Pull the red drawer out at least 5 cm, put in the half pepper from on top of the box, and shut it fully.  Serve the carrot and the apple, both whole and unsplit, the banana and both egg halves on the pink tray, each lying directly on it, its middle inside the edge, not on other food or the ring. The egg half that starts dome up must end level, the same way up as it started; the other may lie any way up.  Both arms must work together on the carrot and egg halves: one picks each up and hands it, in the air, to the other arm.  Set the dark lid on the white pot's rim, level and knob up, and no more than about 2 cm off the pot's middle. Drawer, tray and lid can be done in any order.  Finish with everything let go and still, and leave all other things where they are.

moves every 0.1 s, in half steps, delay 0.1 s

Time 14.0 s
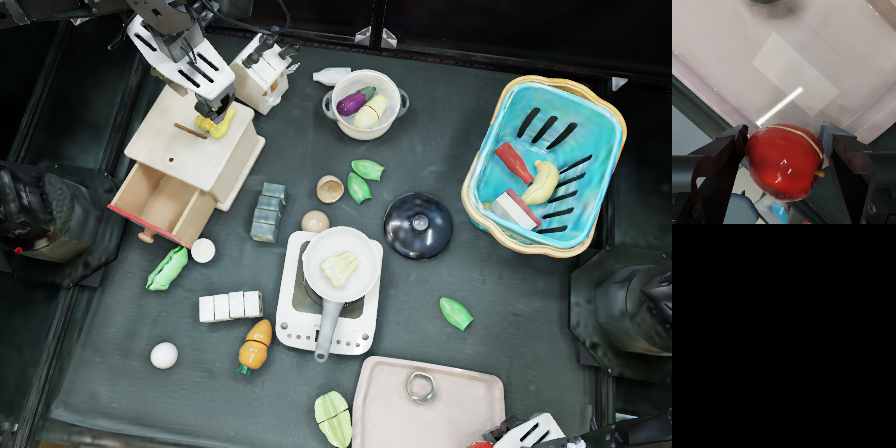C575 R547679209476596483583529548053 L451643328501600500425500566061

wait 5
R493500508 L506546504501494497500
R486500516 L513592504502490495500
R487504513 L504590500500492500500
R495510507 L492566493496496506500
R500508500 L490536494496498506500
R504506500 L495520498
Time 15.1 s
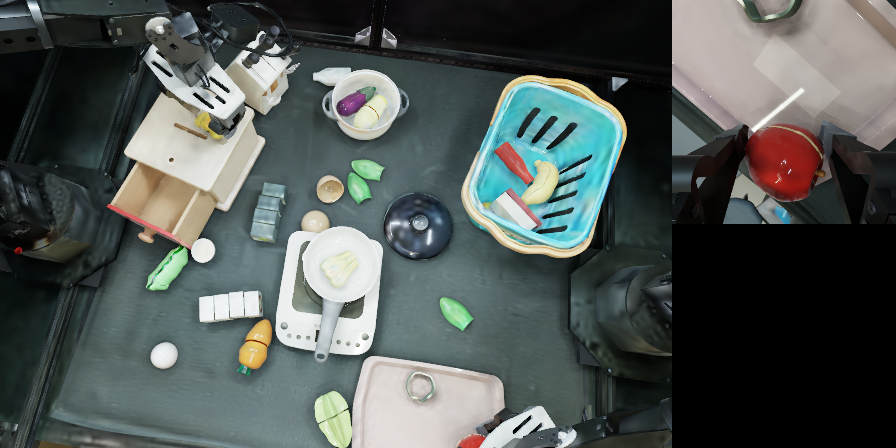C575 R545680211476596483584529547053 L452656329502600501423501563061

R503504501 L497510499
R503504501 L499508498
R504502498 L499506498
L500504500
L500504500
L500504500
L500504500
L500504500
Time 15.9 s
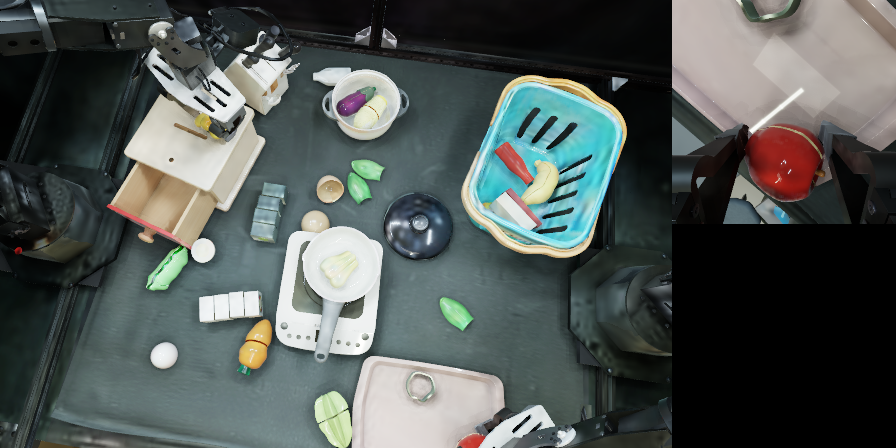C575 R546680211476596483583529547053 L452657328501600501423501563061

L500504500
L500504500
L502504499
L499504498
L500504500
R500500500500498500514 L502502499500498500475
R499498498500498500510 L500500500500498500475
R499498498500500500506 L502498499498500501485
L502498499498500501489
R514440529504524489500 L502500499500500500489
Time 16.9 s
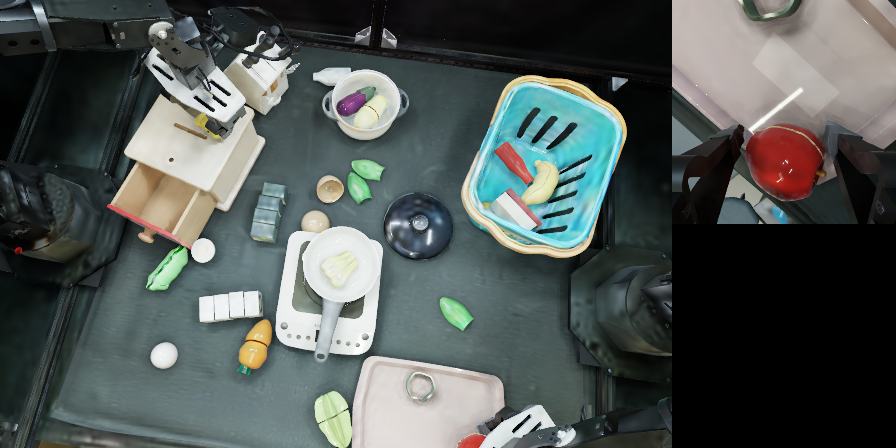C575 R546680211476596483583529548060 L451657328501600501422500563047

R530380554505546479500 L503500501500500500489
R527378580501586479487 L469442455498492505490
R521410599496616484487 L435384412496482509490
R515442596496618488493 L410408371499476503490
R515456587498606492500 L401464353503472496490
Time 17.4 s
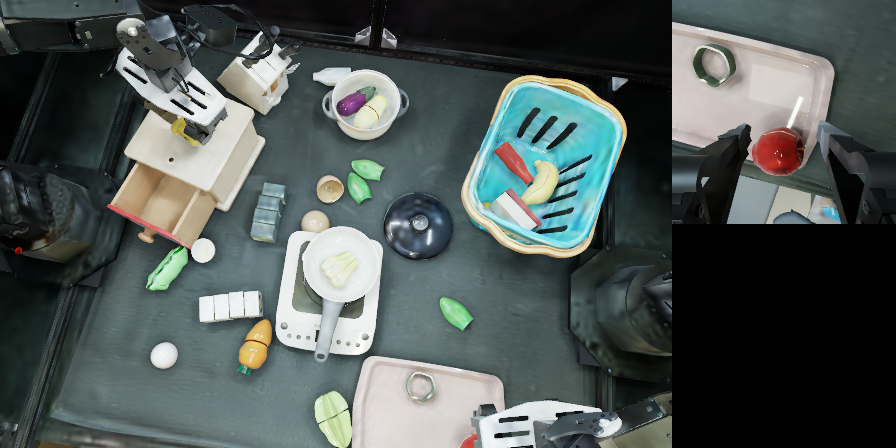C575 R553664225486599496599514495049 L444647319497600499417498555047

R516458581499598494500 L410526371504476494490
R518458580502596495500 L423558396503482492490
R519458582503596496500 L465586448502488490490
R519458582503596496500 L500604487501494488490
R518458580504596498500 L517610516501498493490
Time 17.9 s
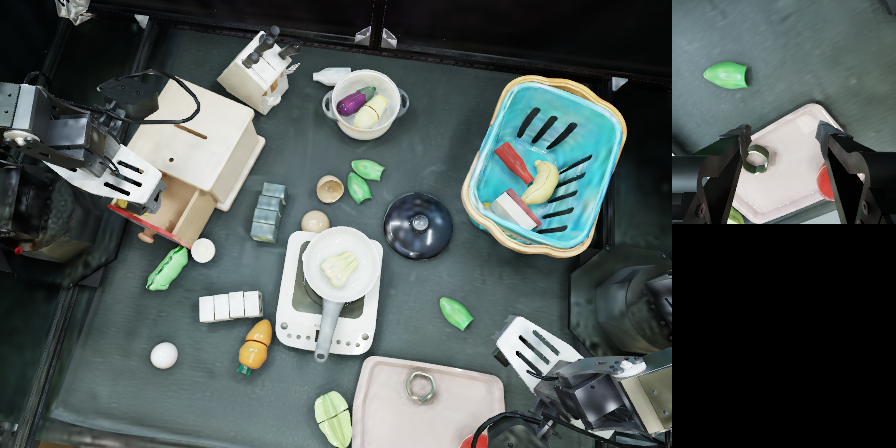C575 R559656243494600507566509426049 L430654296504600500409504541047

R517458579504596498500 L518610527502502499490
R516460577504596500500 L498584519500504509490
R517462579504596500500 L479558508498502514490
R516464577507596501500 L479532502499500512490
R516466577507598501500 L487516502499500507490
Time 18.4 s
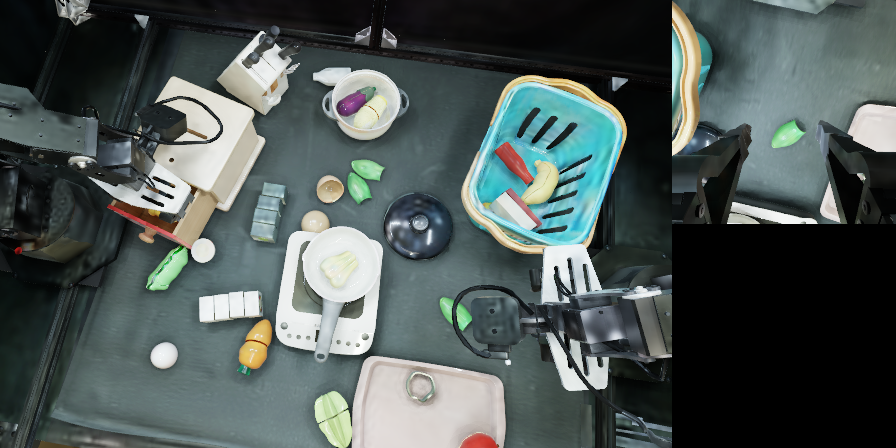C575 R566649261507599512490512401049 L431672299502600500409502541047

R516468577509598500500 L495508503
R517470579511596499500 L494506501
R520474580513596498500 L496504502
R520478580513596498500 L496504502
R521480581513596495500
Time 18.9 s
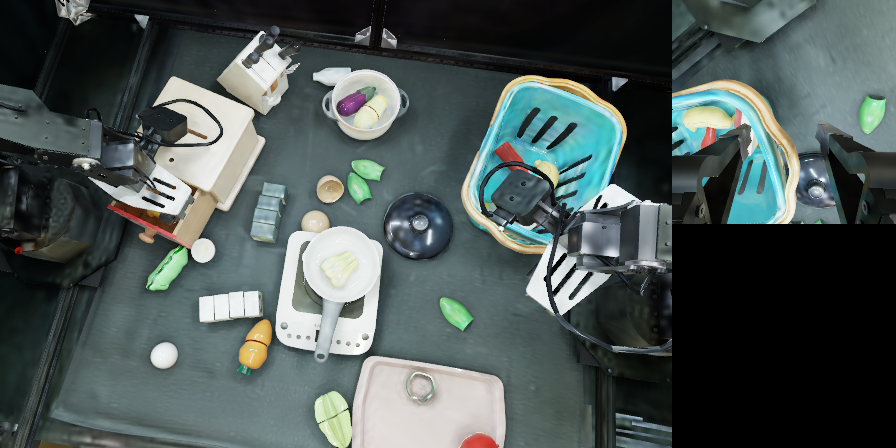C575 R571645275517598510430520431049 L430673299501600500409501541047

R523480580515596495500
R522480579517596494500
R522482579517596494500
R524484580519594493500
R526484583518594491500
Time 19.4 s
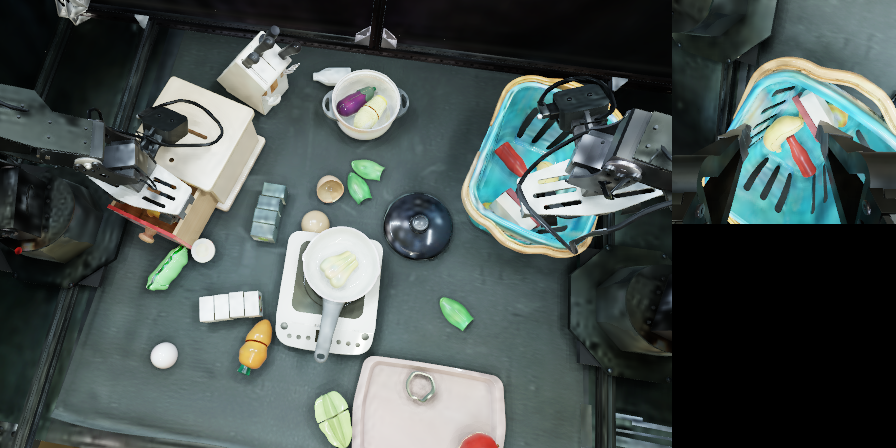C575 R577642291529596504404529499049 L430673299500600500409501541047

R536494576518592487500
R545504571515592481500
R523504564515566490500
R497500560517542498500
R490508538513518500500
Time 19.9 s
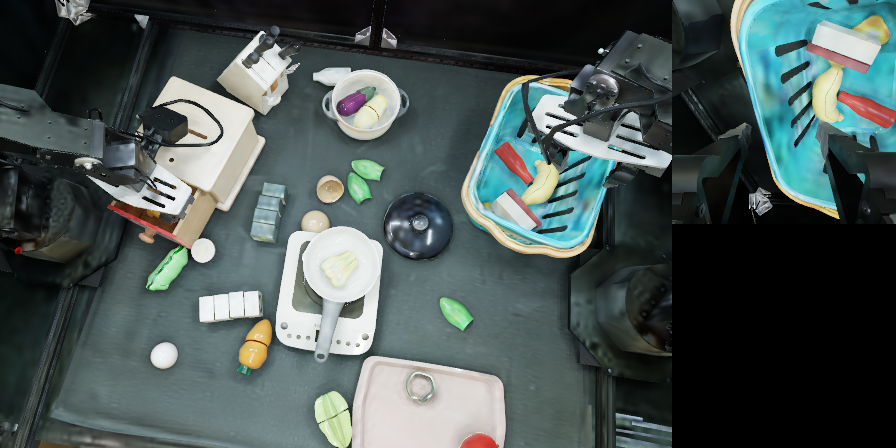C575 R583643305538592493428534560049 L430673299500600500409500541047

R496518520507506501500
R504512512
R506508508
R508502507
R508500507
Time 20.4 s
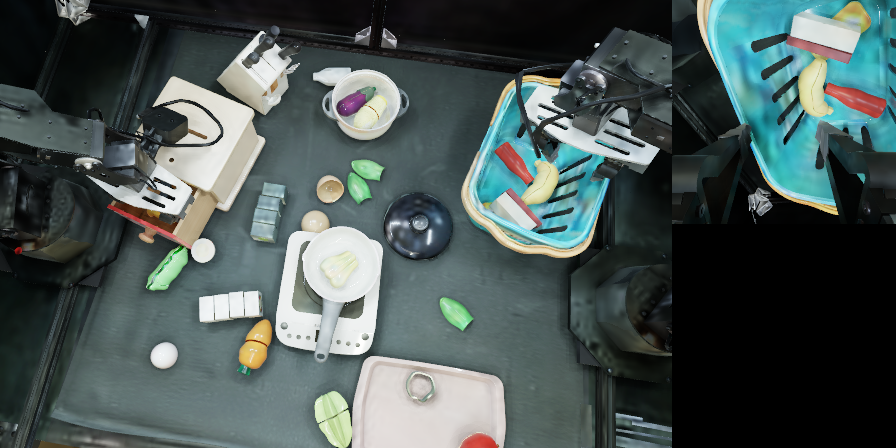C575 R582645307536593495428531562049 L430673299500600500409500541047

R508500507
R506500508
R505500506
R504500503
hold
hold
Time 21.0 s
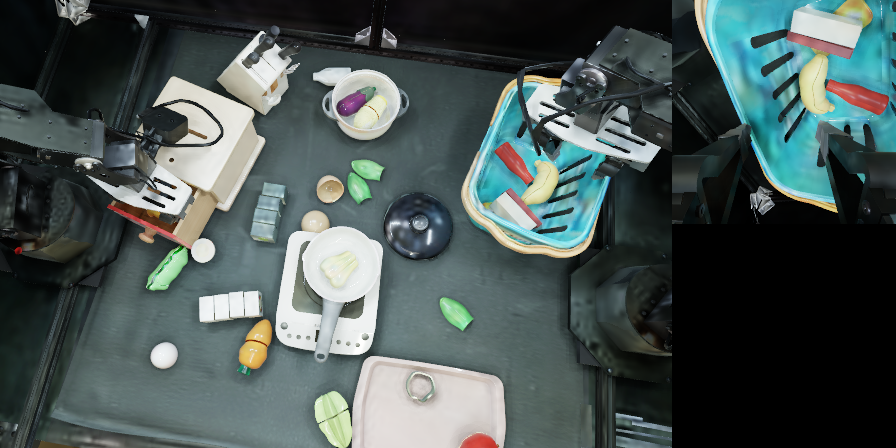C575 R583645308537593495429531563049 L430673299500600500409500541047

hold
R494568510504500504500 L500498500502500499514
R488636522509498509500
R494650514506498508500
R501632502503498505500
R505600493498498501500 L480422492502500508500
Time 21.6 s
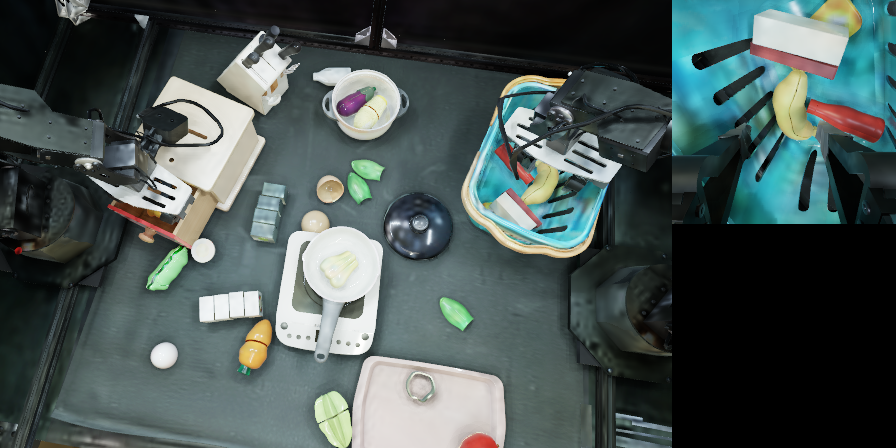C575 R582665310534594499428527564049 L430673299500600500409500541050

R507580492496500497500 L461344484503502519500
R509554491495500494500 L458328465510502511490
R510536488494500492500 L465352453517504498487
R507518492496500496500 L482420433517506485493
R502508495 L495474424517508476500
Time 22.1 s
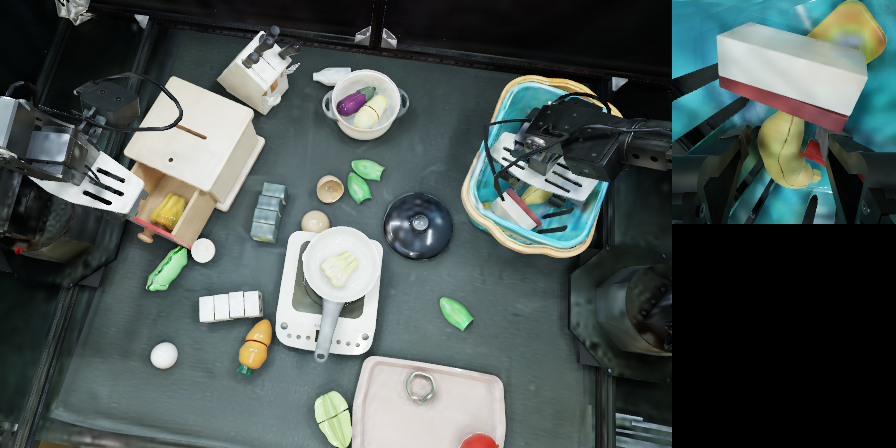C575 R584679308536593496429530564048 L422647293495600506409493540048

R502508495 L514536430508508471500
R504508494 L522578442500508473500
R504506494 L528626488496500484500
R504504494 L525656523496500493500
R504502494499500498472 L515620544506496499500
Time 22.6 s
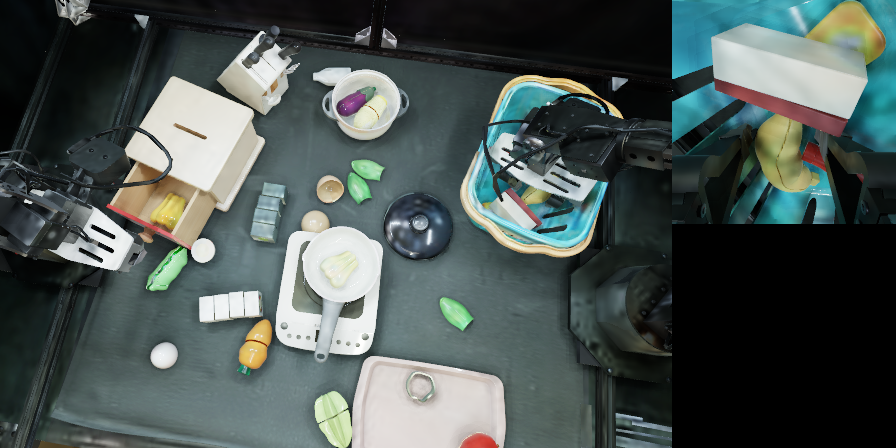C575 R583680309536593496429530564047 L425661281513599509410508543047

R504504494498500496472 L506572551515494504500
R499500498499500498485 L517520579534496496500
R499500498500498500487 L536488612552494487500
R497500499500500500488 L539484608552496483500
R497500499500500500488 L536490589546500484500
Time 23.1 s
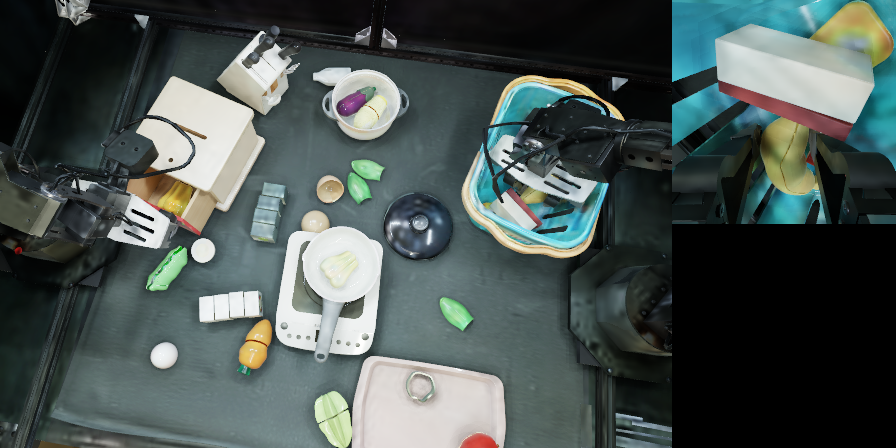C575 R584680308537593496430531564033 L430671297518594530409504540047

R504426491496500496490 L524498562528502493500
R511350486491500491490 L515502544512502501500
R502324490496500496490 L505504529500500504500
R495336494 L504502521
R478360482502484508490 L505500518499498503500
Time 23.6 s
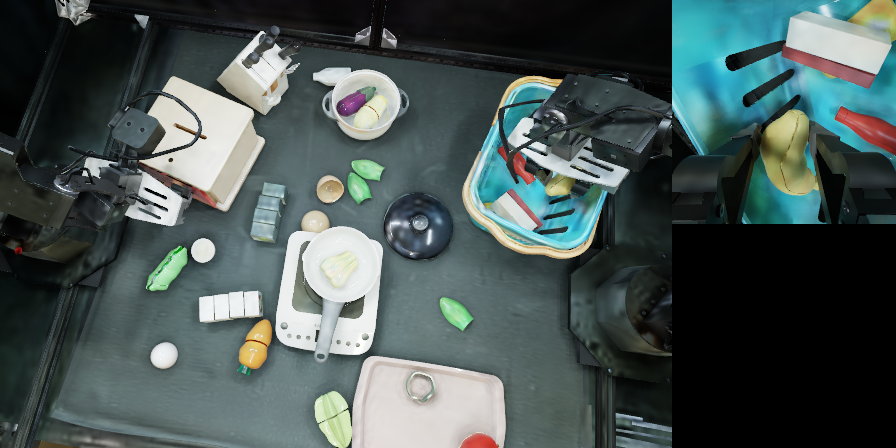C575 R586659305543590490432539563033 L435671308522588542409503542047

R461374468504470512490 L505500520
R441406422504436521490 L505498515
R429432386503408528490 L505496509
R432464366501398529490 L505496509
R446490366499402525490 L505496506
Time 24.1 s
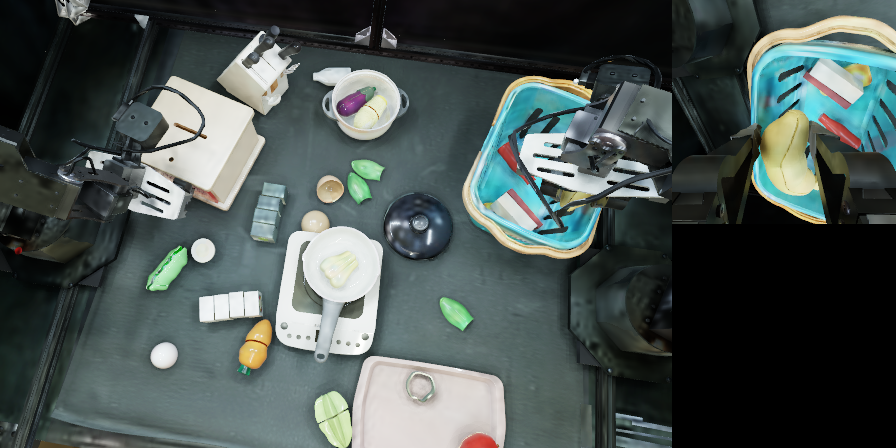C575 R576639290533594506409530529033 L435671310521588541409502542047

R453504376496412522490 L495444462499498507500
R453508380495418521490 L484392419497498513500
R449520378493420521490 L525416358481504512511
R449532371491418522490 L569466322468504507511
R448552361488414522490 L592506326463496507507
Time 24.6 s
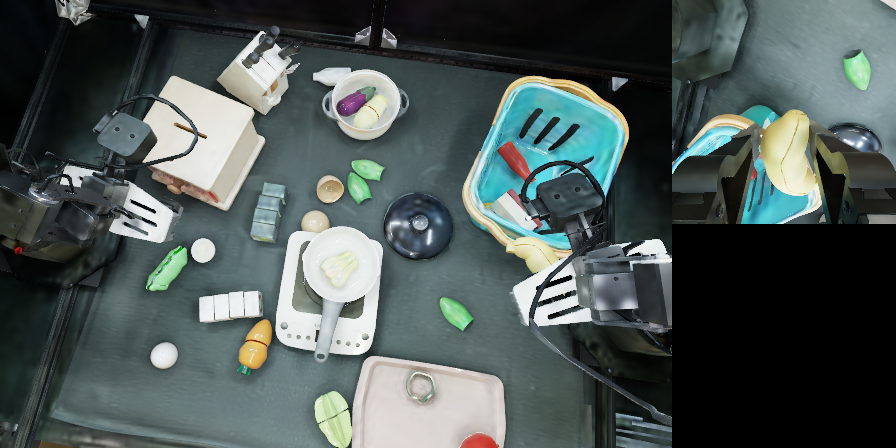C575 R566642263510598517408515465033 L436659294515592536409499541054

R449566353488412522490 L595520338463494507500
R449580355488414520490 L589516348467496510500
R453588358487418518490 L583506353470496511500
R460592377489430514490 L574502358471496513500
R467596394491438513490 L572498358471498513500
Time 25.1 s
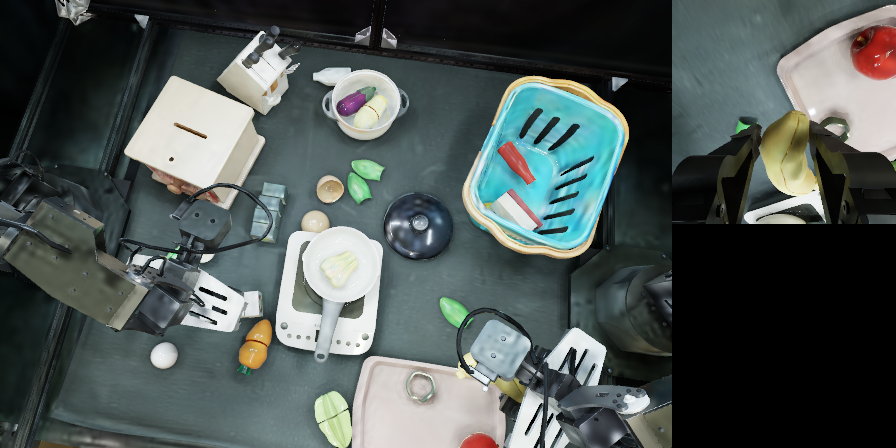C575 R555659233488599507446500416033 L456662261506599513407501536058

R478590448496466506490 L550516394479500513500
R487584496500490500490 L529534429488500513500
R502564521504504494490 L519524457491500505500
R513546525505508493490 L520504468490502494500
R510524515504506496490 L515490477494502492500
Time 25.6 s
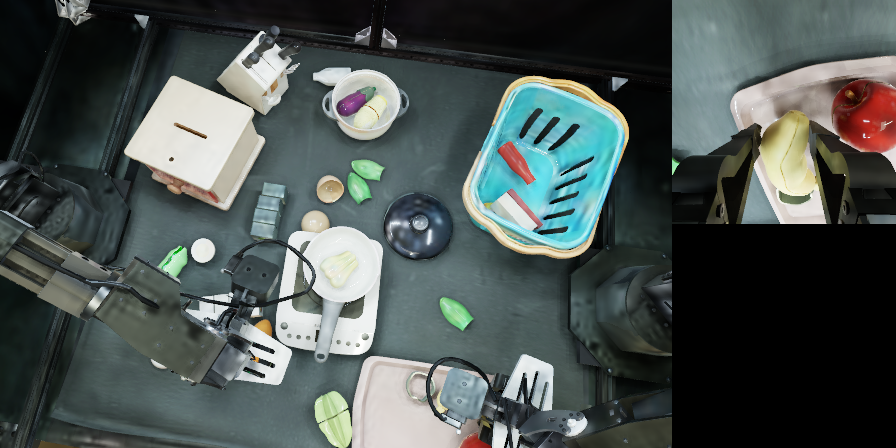C575 R554677226488599505461500408033 L465669245497600502406496534058

R500508504 L507486483495502494500
R496498500 L503488487496502496500
R495496498 L501486488
R495496498 L501486488
R495496498 L499488489
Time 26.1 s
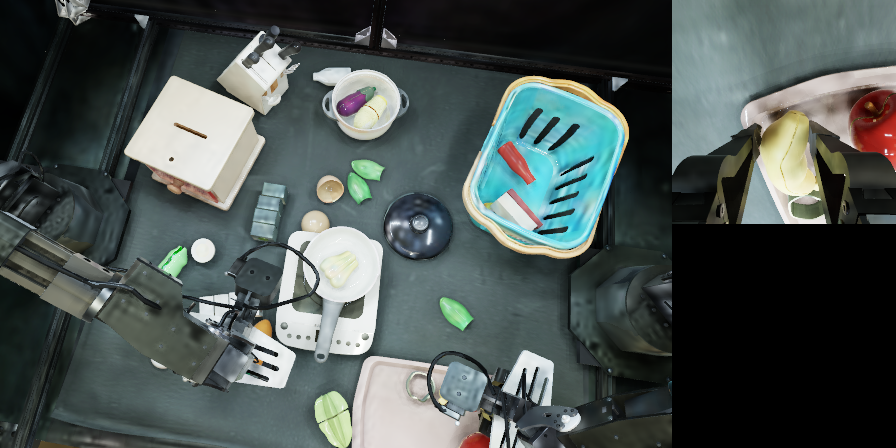C575 R555680228490599507460502409033 L466669244499600501406499535058

R496498500 L500488491
R496498500 L501488493
R497498499 L502490495
L504492498
L502496499
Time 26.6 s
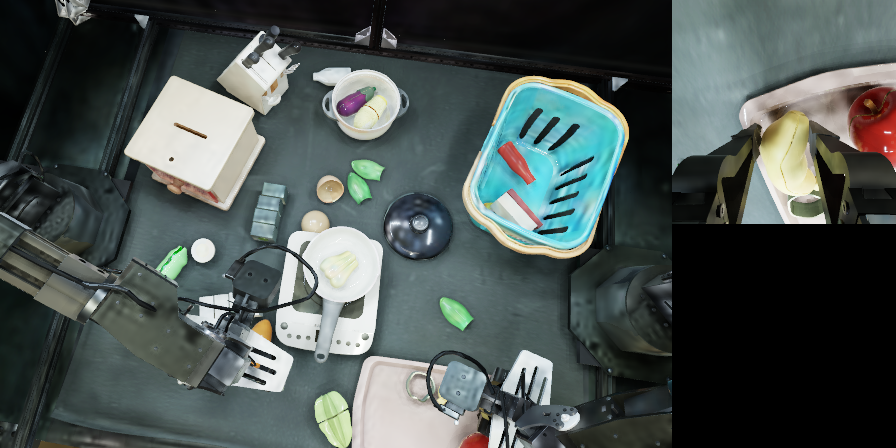C575 R554680228489599506459501409032 L466668243500600500406500535058

hold
hold
hold
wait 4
R499498498500500500514 L503544496499500498500
R500498500500500500512 L508586494498500496500
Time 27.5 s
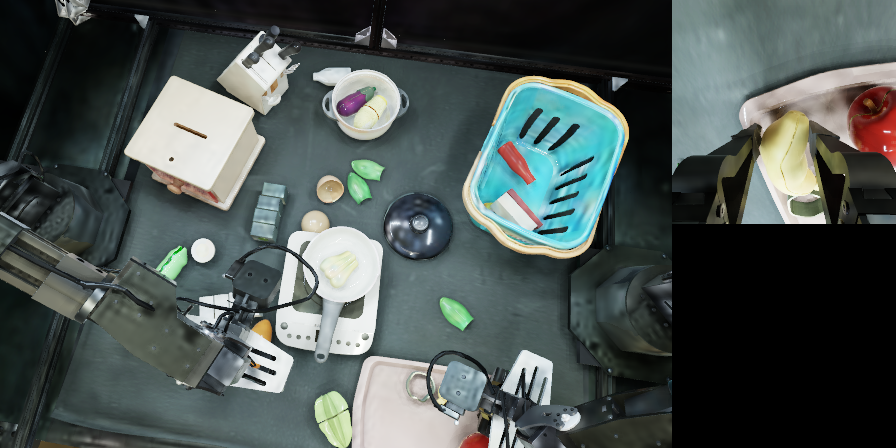C575 R554679228489599506459501409034 L467668242501600499406501535058

R500500500500500500508 L498592501501500502500
L485574510505500509500
R486442503488494513500 L483544511506500508500
R472384507480490526500 L487528509505500506500
R439368526466486566515 L490520507
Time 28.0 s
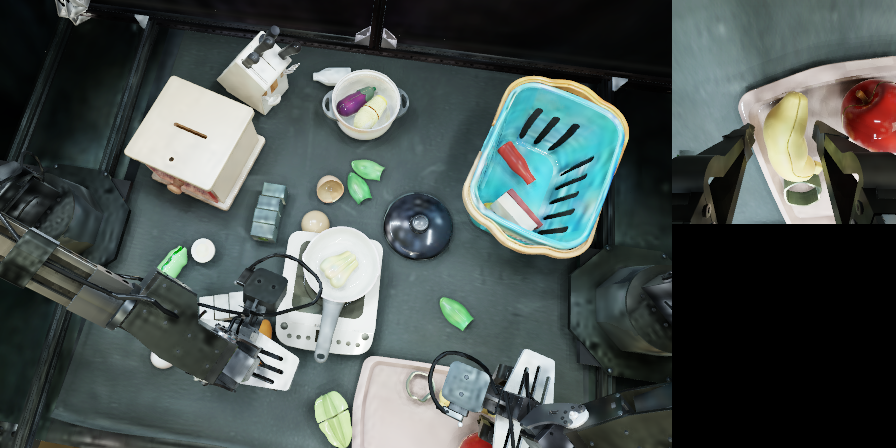C575 R553674228484599502462496408043 L468679242502600498407502536058

R414382539459482597515 L489518505
R415394554474484612508 L489516505
R426398566490490613500 L487516506
R441398565513492605500 L493512504502500504474
R447400569528500600500 L495508503501500502474
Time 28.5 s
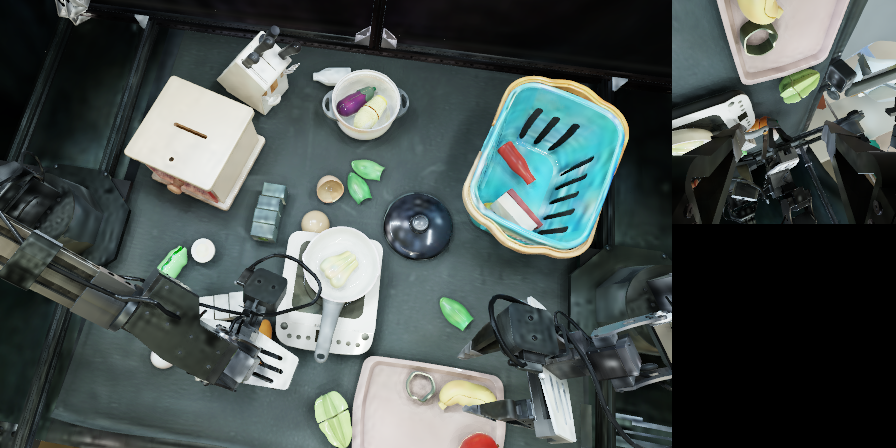C575 R536647237423561480494462408058 L467680242501600500407501536053

R450402570543510590500 L496504502501500502485
R449404573549522585500 L498502501500500500493
R452414574555532573500 L498502501500500500493
R453422571560536566500 L498502501500500500493
R447462551551534539500 L499428503496502496504
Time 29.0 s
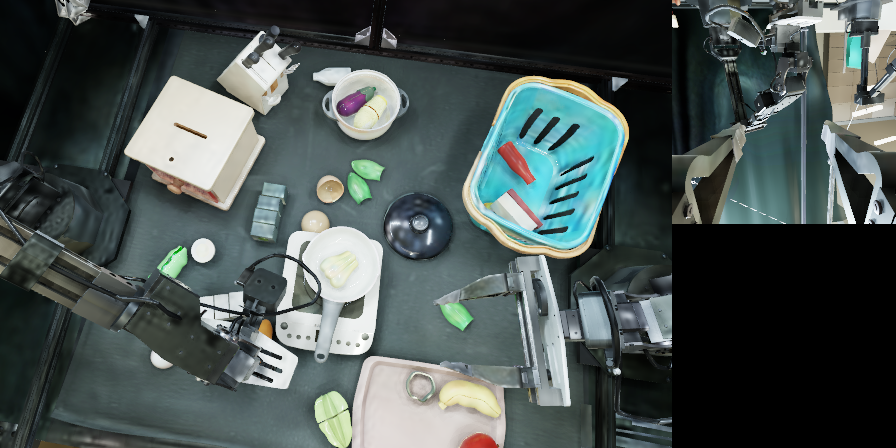C575 R525624252400502499501502400058 L467681243500600500407501536039

R441496534539528516500 L498354505493506490500
R446500518523516506500 L524314499475518459500
R456492506512506505500 L550310493460528433500
R472492503506502504500 L570334496459542411500
R485496505 L577356506469550399500
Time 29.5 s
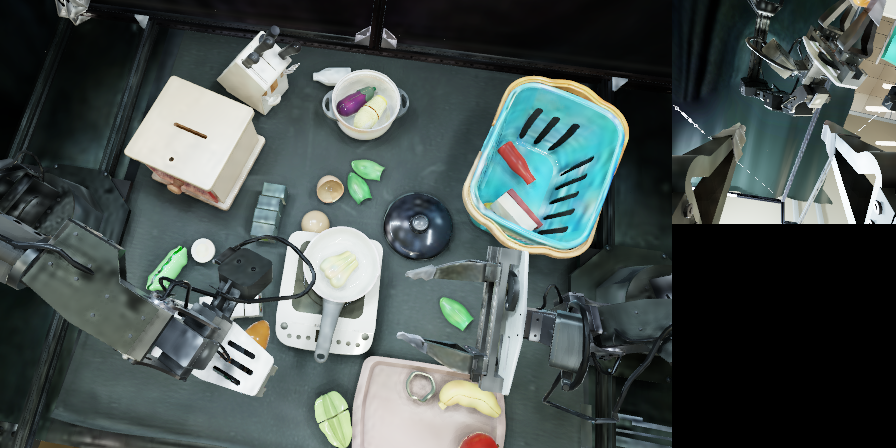C575 R516621258401488511486525404058 L470652242524596483417529548039

R493500504 L575382516487550399500
R494500505 L569402526501542403500
R495502503 L559414537514532408500
R495500503 L552414545522524406500
R497500504 L546416551532518408500
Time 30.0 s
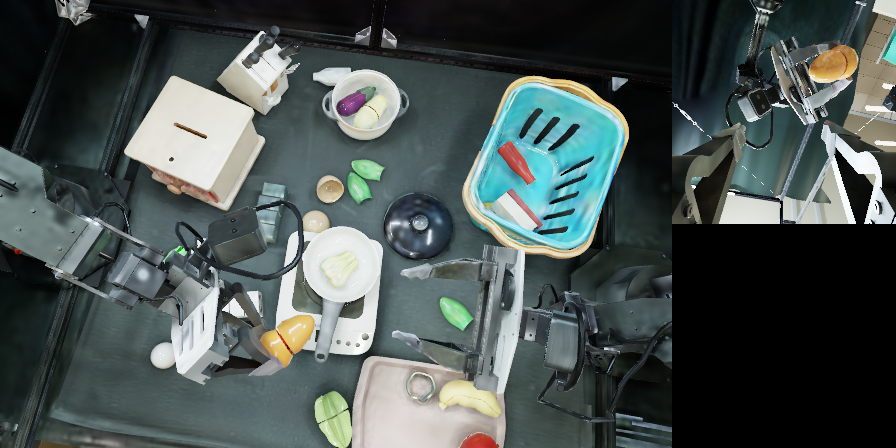C575 R515620258401487511486526404058 L483630245572559463479570569039

L541418555540510410500
L539436554550504417500
L539448554554494421500
L542476548561488429500
L547500539567484437500
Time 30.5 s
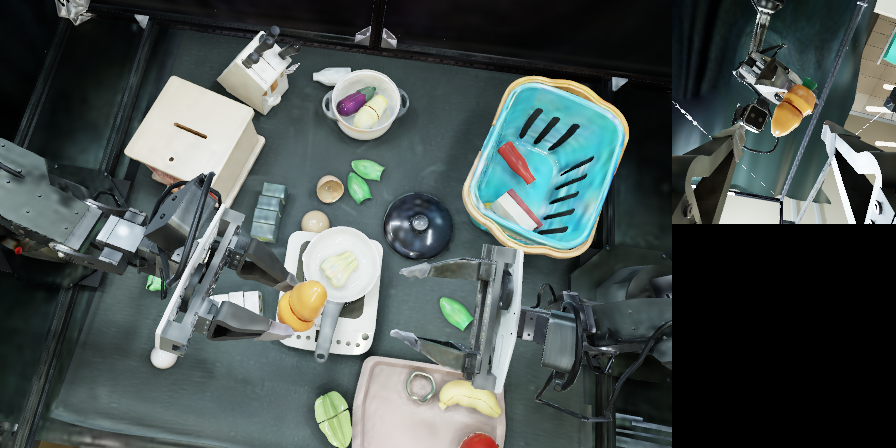C575 R514620258402487512485526405058 L491617256594517470523535591039

L544522529573482450500
L539532523575482458500
L540558509554486482500
L542578503532490502500
L541534502513494503500
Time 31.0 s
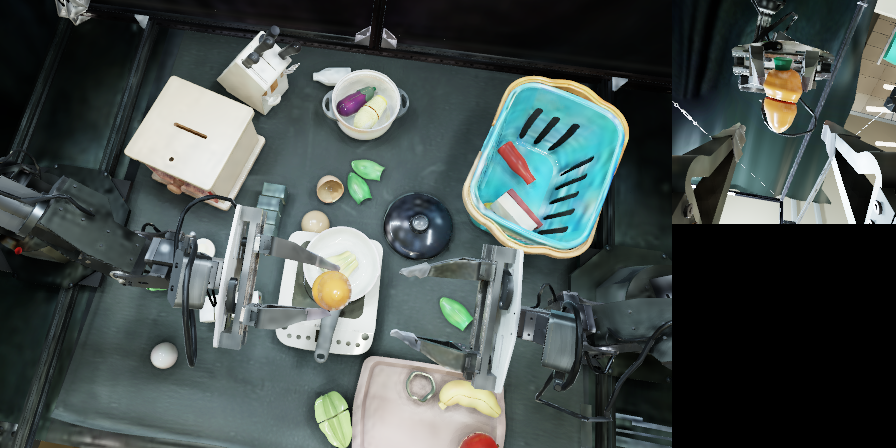C575 R514620258402487512485526405058 L500627261599501484516479596039

L539478498504498491500
L528462502501498488500
L519474506500498491500
L513482509499496494500
L512484510500496496500
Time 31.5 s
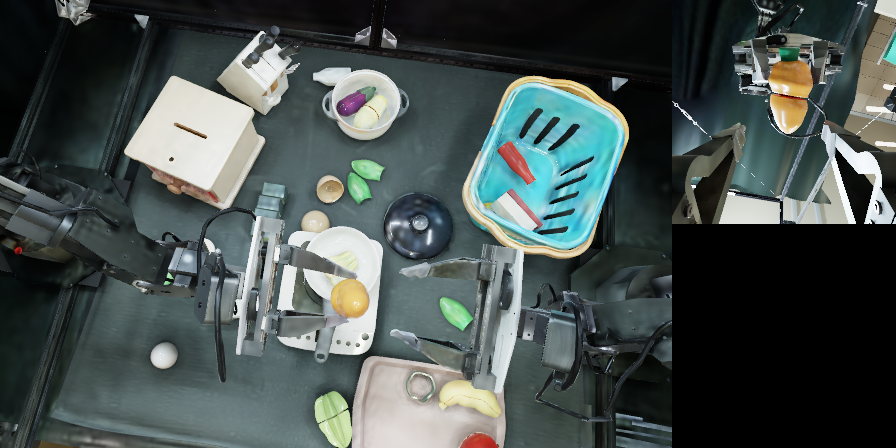C575 R514620258402487512485526405058 L504629260599501484516475595039

L512484510
L510484506
L508488507
L505494506
L504496503
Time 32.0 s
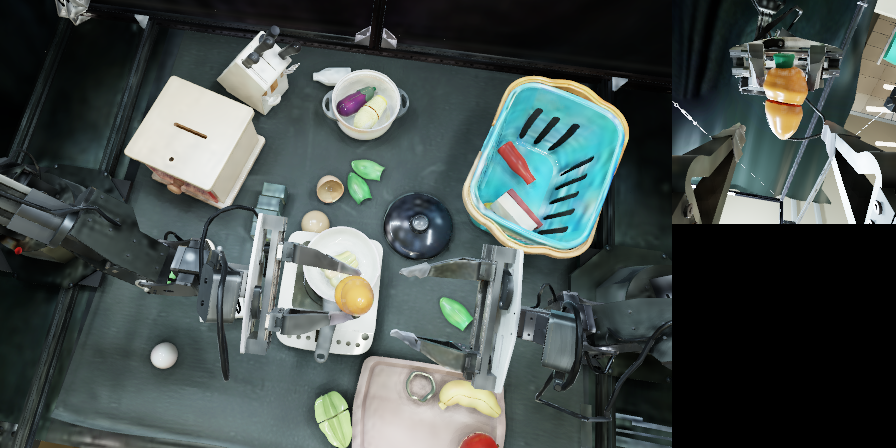C575 R514620258402487512485526405058 L505627260599500485515475596039

hold
hold
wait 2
R462496508
R424488518499500498500
R428488516
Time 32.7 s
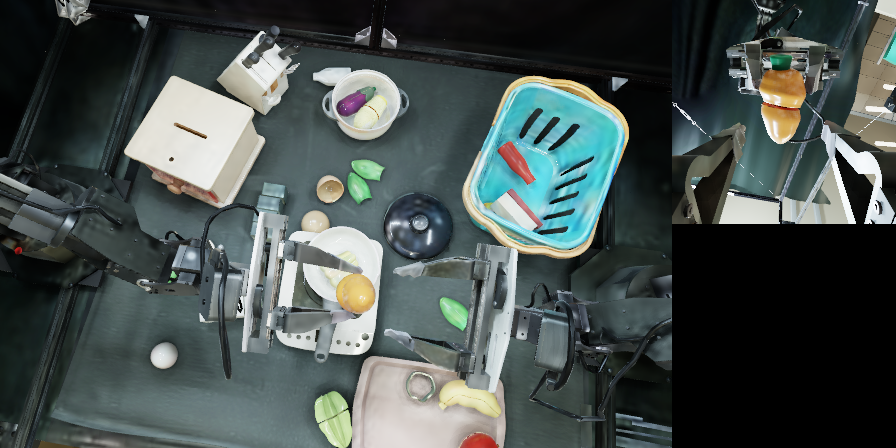C575 R511620259402487512485526405058 L505627261599500486514475596039

R449490506
R475494495
R490498494
R496500496
R497500495
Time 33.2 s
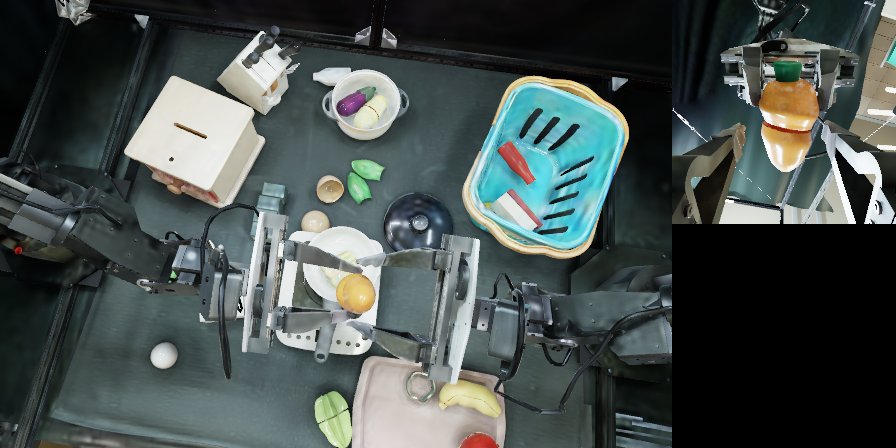C575 R503618261402488512485526405058 L505627261599500486514475596039

R498500496
R498500496
R498500496499498503466
R498500496499498503466
R499498498501500502479
R500498500500500500489
R500498500500500500489
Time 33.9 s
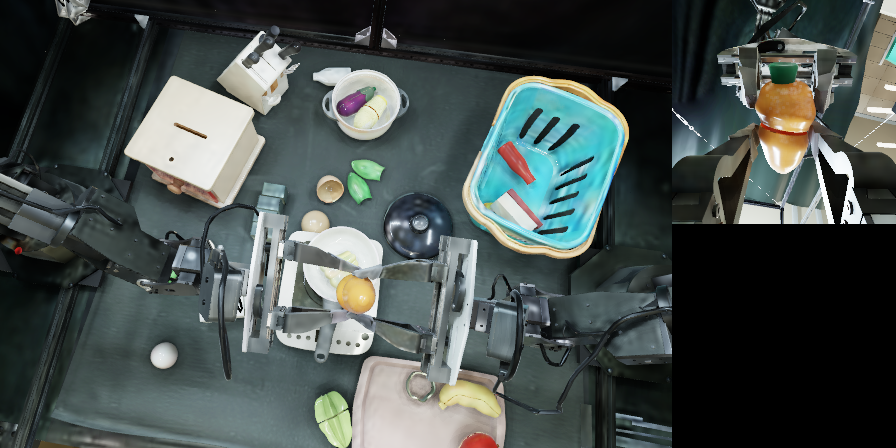C575 R502618260402487512485526405035 L505627261599500486514475596039

R501498502500500500489
L500500500500500500517
L498500501500500500517
L500500500500500500510
hold
hold
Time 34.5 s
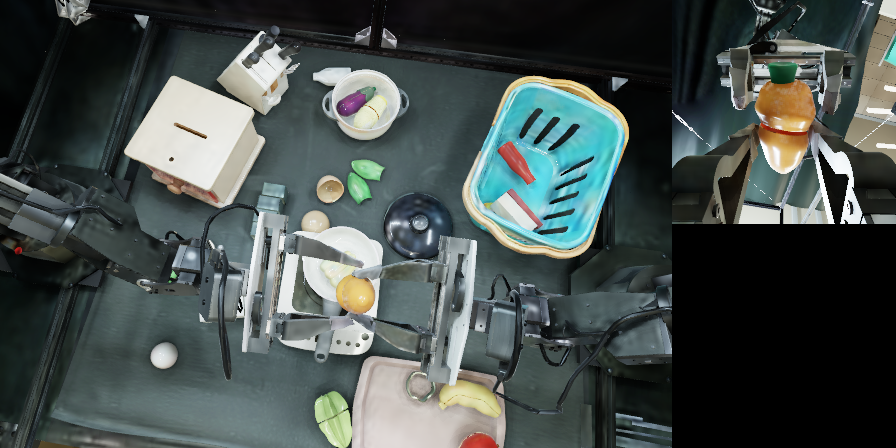C575 R502619260401488512486526404035 L505627261599500486514475596054

hold
R555548463497486472490 L420526493505512518500
R609598427492472444490 L341556486511524535500
R606630404492462417490 L306590470524542562500
R568604426494470431490 L361580474524536553500
R552606429496468421490 L368600475532542564500
R535578449497476441490 L404578483524530548500
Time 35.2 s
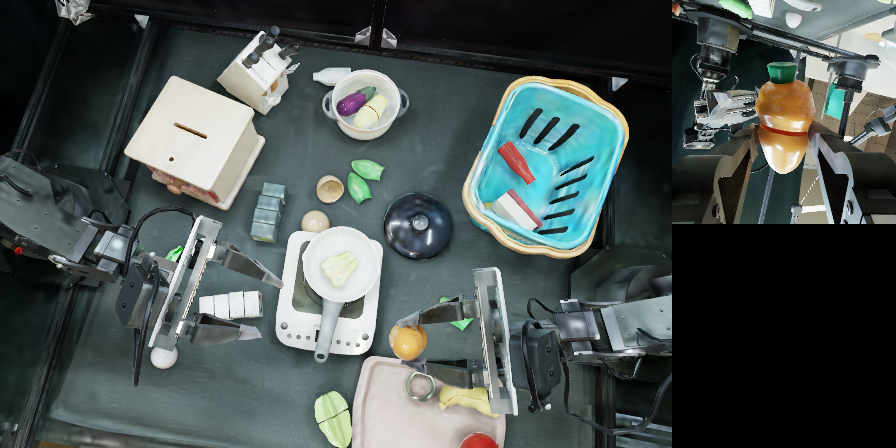C575 R517635247405529492514520403035 L478638256589531467541473587054

R539568444503476436490 L387576485534538554500
R543562438509474428490 L368578483544548561500
R549566428516470416490 L356574481557558568500
R553570426521470409490 L364556479559560564500
R549564428529470407490 L382542479563560558500
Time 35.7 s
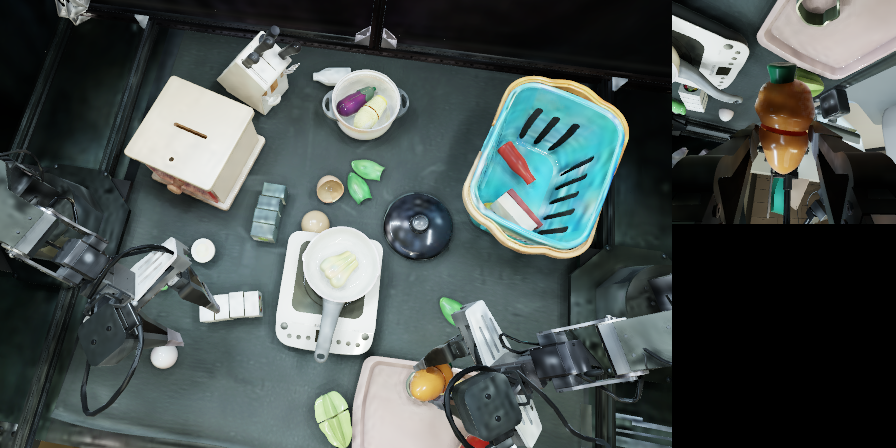C575 R526650234438575479541509409035 L450655253551576460579477558054

R546558432535472406490 L393540480564560555500
R539552431543474411490 L422534465560556544500
R534550434547476416490 L444532452553554534500
R520552434547478429490 L467546461542540526500
R510554439545480442490 L478566480535526520500
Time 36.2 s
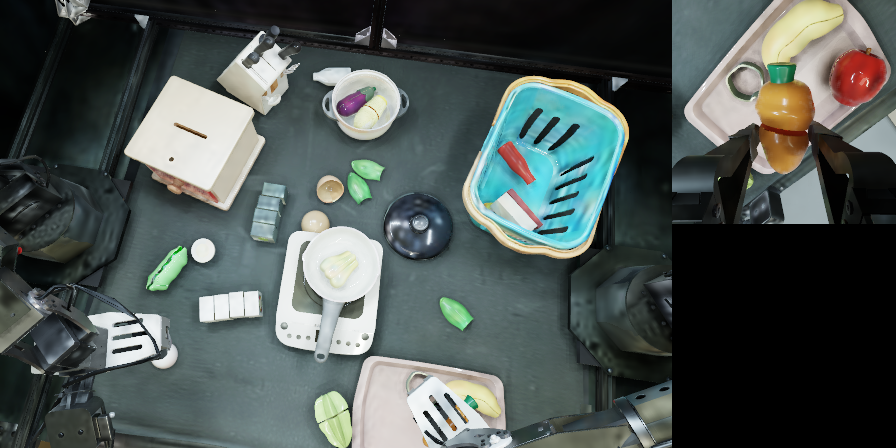C575 R533662219503600500560498420035 L432662245508599487599493512054

R487560457525490470490 L491548496522512512500
R469564473509498491490 L496524500510506506500
R471570488496500506490 L497506499
R485574492491500513490 L496504500
R497550499494500510490 L496502500
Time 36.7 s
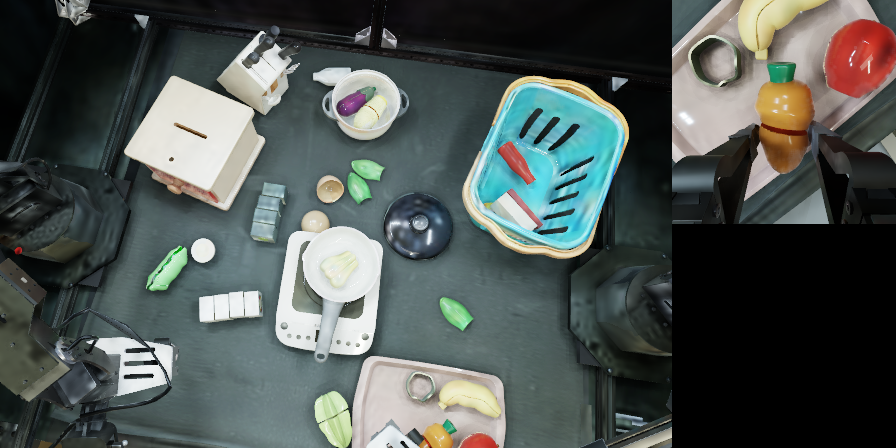C575 R529676211516598512565499424035 L430669244501600498600499504054

R506526504 L496502500
R510510506 L496502500
R512508505
R513508507
R513508507
R514508506
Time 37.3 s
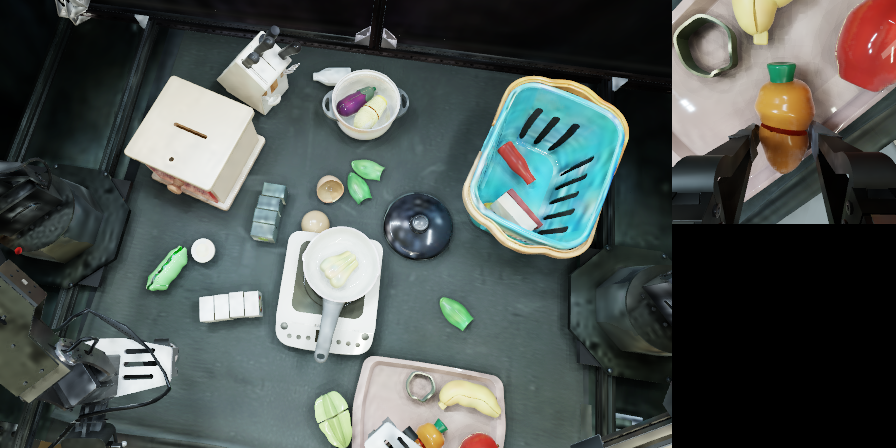C575 R528680211512599510565500424035 L430670244501600499600499503054

R509504504
R506502504
R504502503
hold
hold
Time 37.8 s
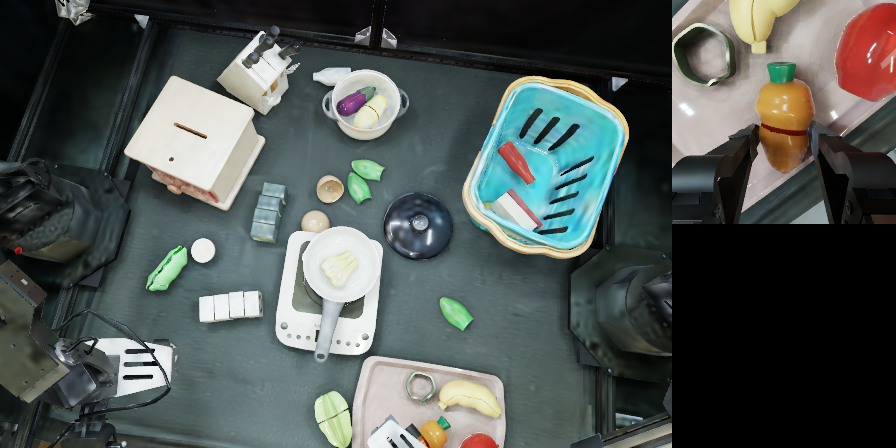C575 R529680211513599510565499424035 L430670244501600499600499503054

hold
hold
R500500500500500500514 L504542494496500497500
R499498498498500501514 L508586489496500496500
R499498498498500501510 L500584500499500498500
L489560514504500504500
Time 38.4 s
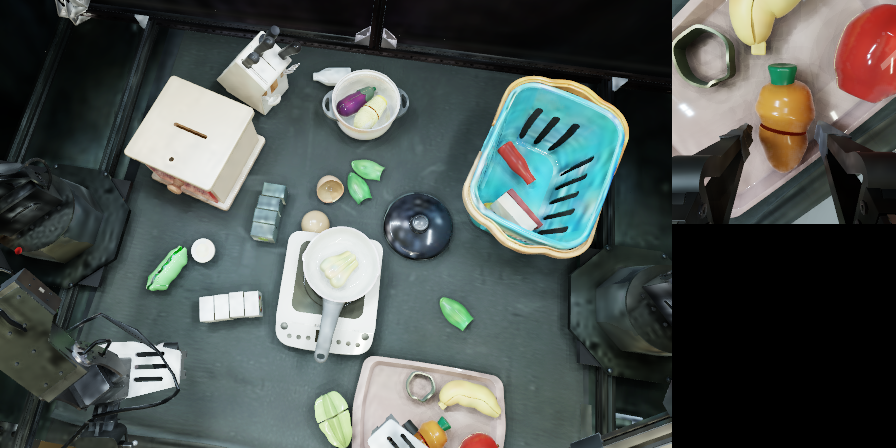C575 R529681211514599510565499424047 L431678242502600497600498503054

R496430515502510508500 L488530517504498504500
R493362530503520514500 L493514513
R474334564500544540510 L496508509
R452342587497562564510 L497506508
R448364605495568574506 L497504508
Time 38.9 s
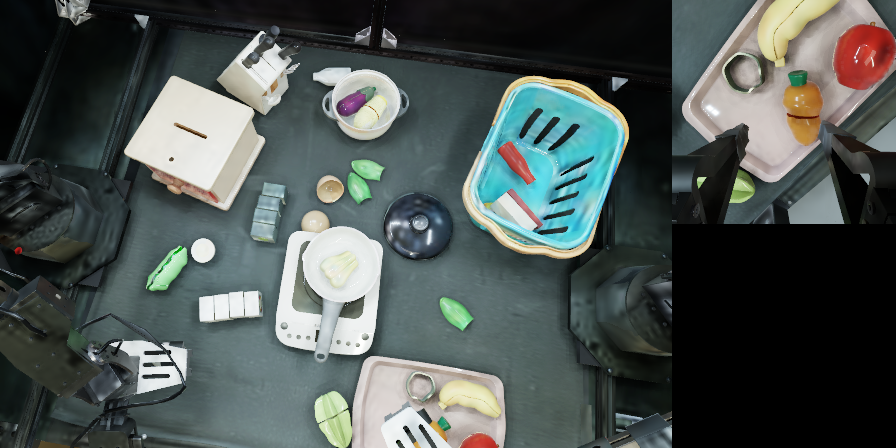C575 R527661219502599511548509413055 L430683243501600498600499503054

R453378611492566573500 L498504505
R458384608490560572500 L499502503502500499476
R460386607487558572500 L501500502500500500476
R460396607484554571500 L499500503500500500486
R458404608483550569500 L500500500500500500493
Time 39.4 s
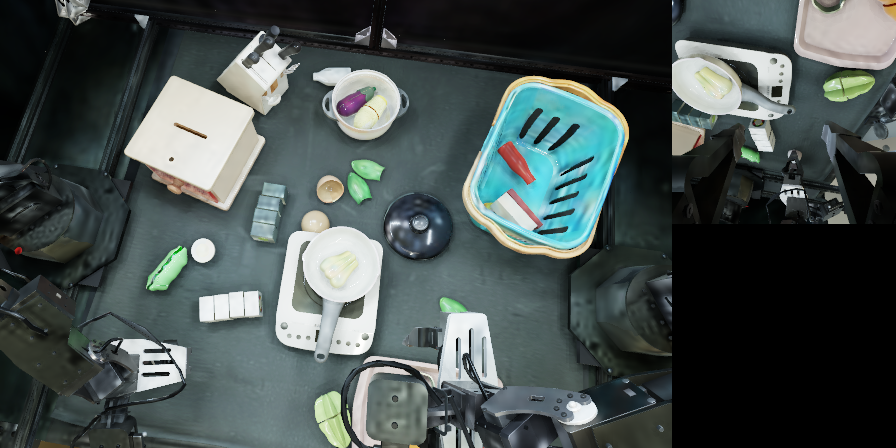C575 R517633245451585516485510402058 L430683244501600499600499503037

R469424590489536555500 L500500500500500500493
R478438572495522543500 L500500500500500500493
R482486536502508517500 L519434511497502499490
R482526513504502500500 L539370523494506496490
R487534500504498494500 L605354530479510477490
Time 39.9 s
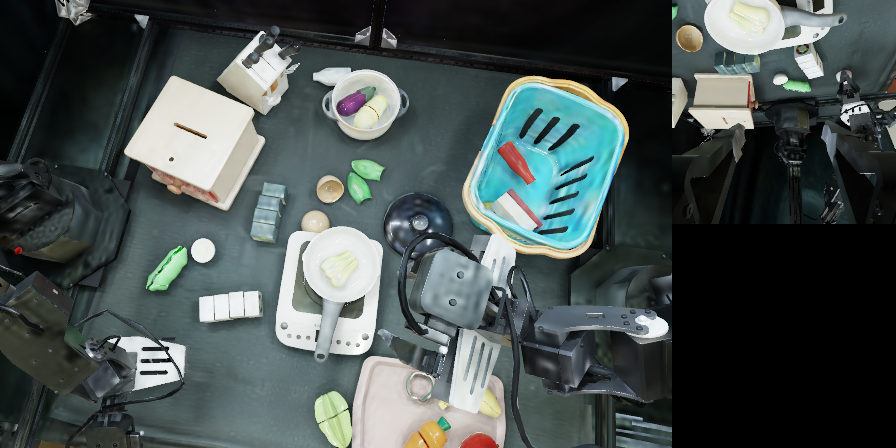C575 R512623259433571523466498406058 L430678245500600499600500501037

R490522498 L657374535468516458490
R493508499 L675396540469516448490
R494506501 L669402538475512446490
R494506501 L653402533482512446490
R494504501 L647400529487512448490
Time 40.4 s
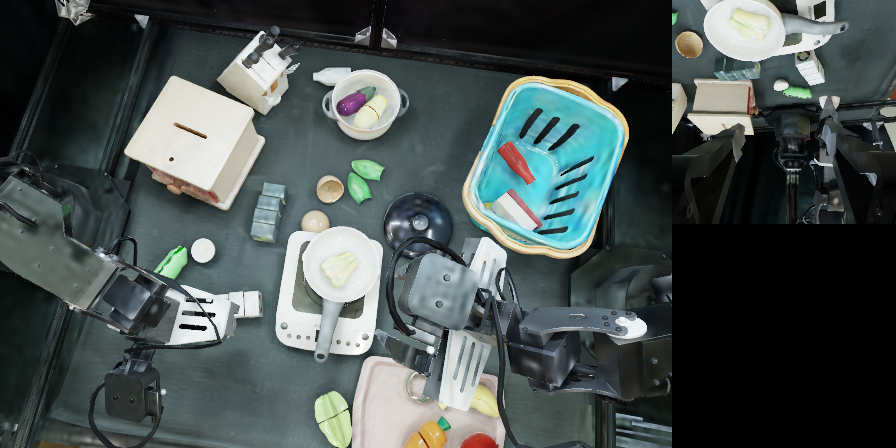C575 R512625259434572523466499406058 L461655254527594481595470489037

R494504501 L641398527494510447490
R494504501 L640400528497508445490
R493502499 L637404523503508447490
R495498498 L634406522505508448490
R496498500 L609436508505504462490
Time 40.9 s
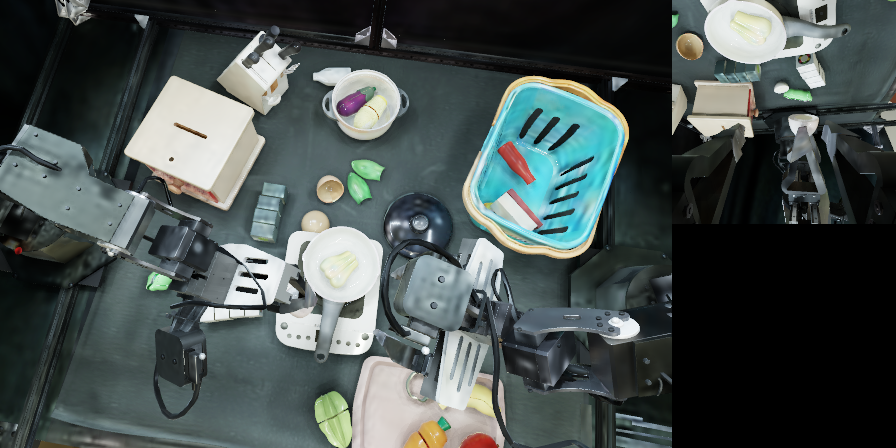C575 R512626259435573523467500406058 L490637261558577476575437481037

R496494497 L586464497503500474490
R497496499 L553492494501500488490
R497494499 L529506495501500497490
L517500498
L513490498
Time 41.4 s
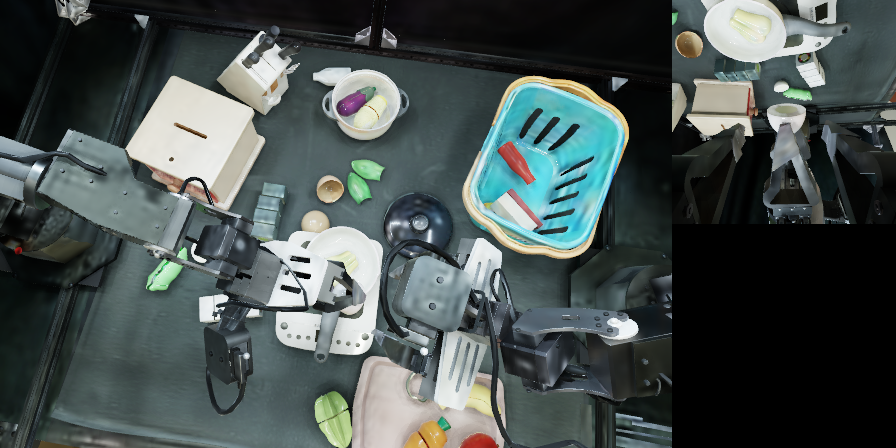C575 R511626259435572523467500406058 L502635261566571477568430477037

L513482498
L511482499
L511480499
L511482499
L509486500
L504492500
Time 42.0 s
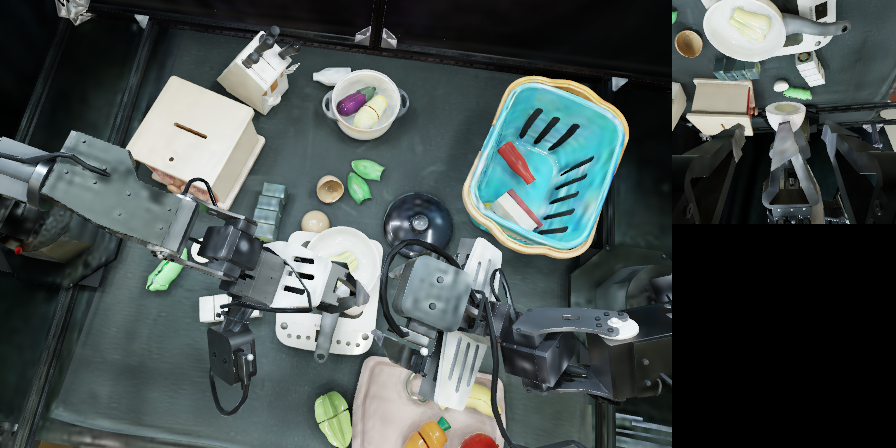C575 R511626259435572523467500406058 L503634261567571477567429477037

L503496501
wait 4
R470526511501500502500
R437550523500500504500
R446552525501502502500
R469538518502504499500
